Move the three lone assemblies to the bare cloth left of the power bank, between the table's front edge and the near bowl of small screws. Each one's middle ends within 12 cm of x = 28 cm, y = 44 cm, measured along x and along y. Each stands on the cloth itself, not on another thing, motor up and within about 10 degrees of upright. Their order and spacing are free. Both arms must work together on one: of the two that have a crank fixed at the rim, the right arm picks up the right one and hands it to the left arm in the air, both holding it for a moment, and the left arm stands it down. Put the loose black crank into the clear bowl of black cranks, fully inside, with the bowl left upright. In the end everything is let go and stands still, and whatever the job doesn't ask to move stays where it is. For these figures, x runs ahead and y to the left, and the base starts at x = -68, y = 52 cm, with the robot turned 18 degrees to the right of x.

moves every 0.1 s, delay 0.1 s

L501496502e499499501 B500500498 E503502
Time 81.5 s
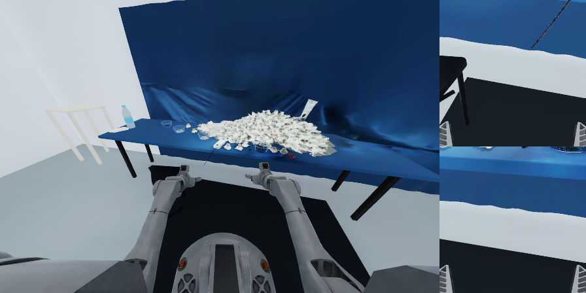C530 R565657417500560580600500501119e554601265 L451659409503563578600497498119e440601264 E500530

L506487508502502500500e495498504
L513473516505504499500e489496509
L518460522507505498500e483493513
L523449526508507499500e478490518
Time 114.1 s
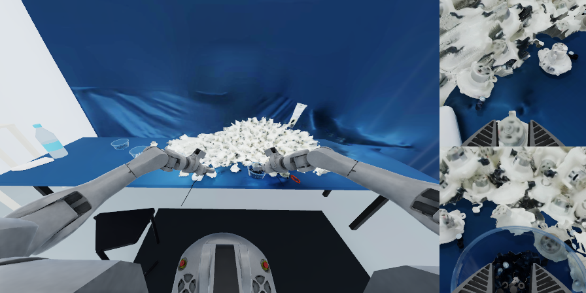C531 R563639411473569567592496540036e618569276 L487635402551566555574499433029e398563290 E500530

R500490502500501501513 L501486500
R499490501500500500513 L502485499
R500489502501500500508 L502484500
R500490501 L502487500
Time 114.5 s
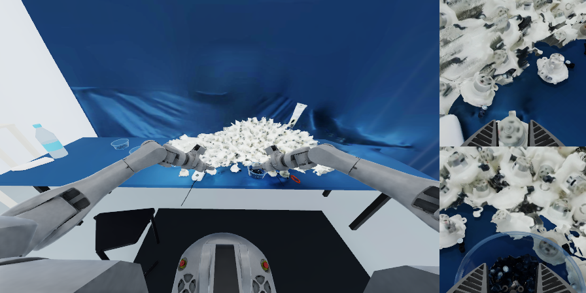C531 R563636411473569567592496540048e618568277 L487630402551566555574499433029e397561290 E500530

R500492501 L501489500
R500494501 L501491499
R501494501 L502492499
R500493501 L502492499
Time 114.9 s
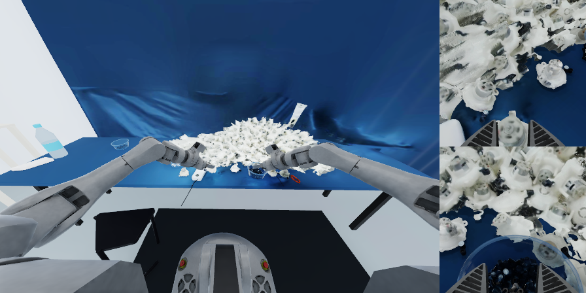C531 R563635411473569568592496540049e618568277 L487627402551566555574499433029e397560290 E500530

R500493501 L502492500
R500494501 L502492500
R501494502 L502494500
R500495502 L502496499
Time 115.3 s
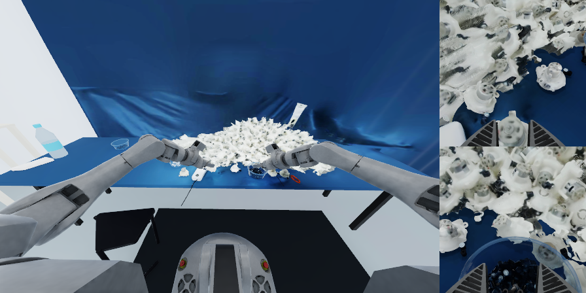C531 R563634411473569568592496540049e618567277 L487625402550566555574499433029e396560291 E500530

R500495501 L502497499
R500496501 L502498499
R500496501 L502498499
R500498501 L502498499
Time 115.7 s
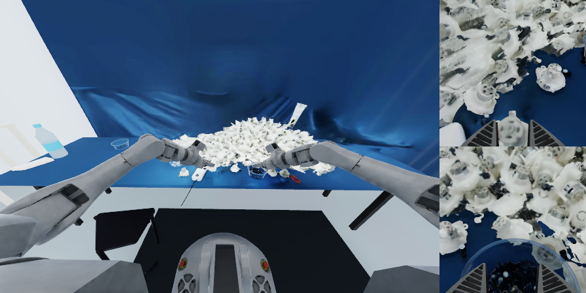C531 R563633411473569568592496540049e619567277 L487624402551566555574499433029e396559291 E500530

hold
hold
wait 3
L494501501500499500490e498501497
L475503503500495499490e494505487
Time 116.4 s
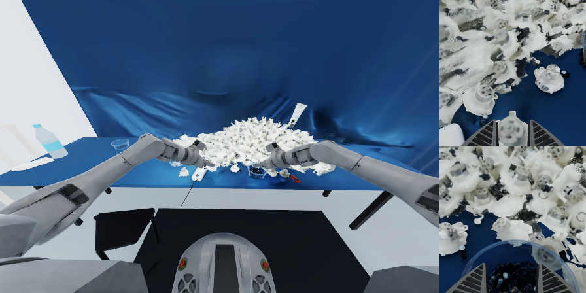C531 R563632411473568568592496540049e619567277 L487623402551566556574499433029e396560289 E500530

L451508503499489497490e489509474
L428516499498485497490e485511463
L412521493497483499490e483510456
L403523486497482500490e483506453
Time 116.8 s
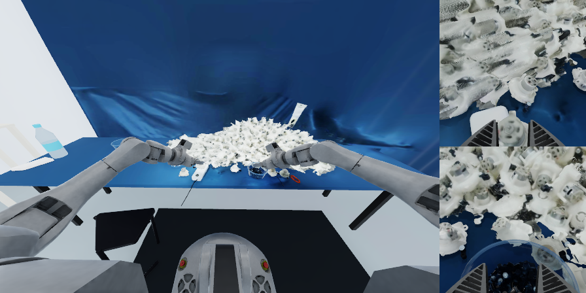C531 R563633413474568568592496539049e617568279 L464623409544563564584496446029e390563283 E500530

L403522480497483502490e484501453
L412519477497486503490e487497458
L432514479498490503490e490495467
L458511484498494502490e494496479
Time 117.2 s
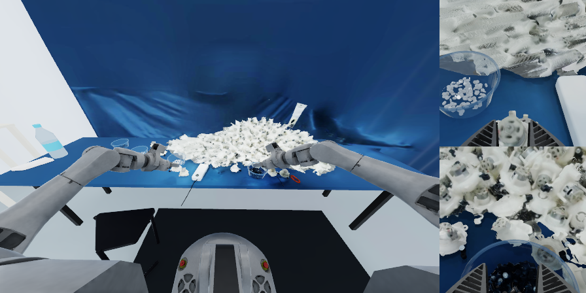C531 R563632411473568568592496540049e619567277 L428626401527565571594497467029e385562263 E500530

L483509491499497501490e498499491
L495505497
L500502499
hold
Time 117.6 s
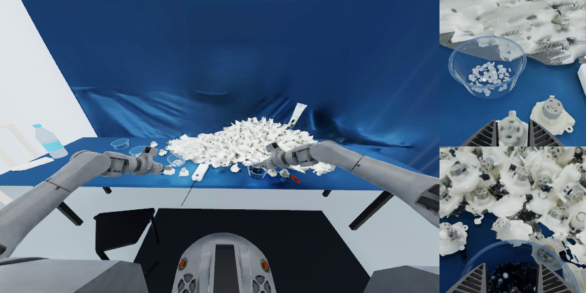C531 R563632411473568568592496540049e618567277 L420628398523566572596498471029e384561258 E500530

hold
R491500502499500501500e496501506
R468500507498501502500e485503521
R439499510496500501500e472503537
R422491511496498499500e463498548
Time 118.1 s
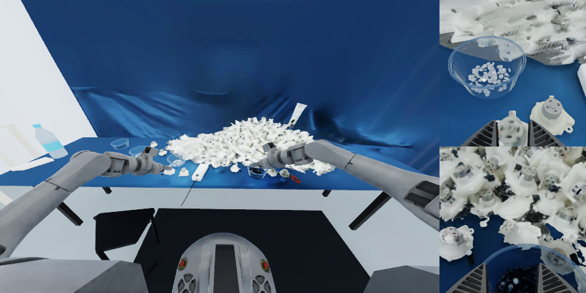C531 R556634412474570566592499538049e615567282 L420628398523566572596498471029e384561258 E500530

R426482510498496497500e463492546
R448482507500496497500e474492531
R476489504e487495515
R494498501
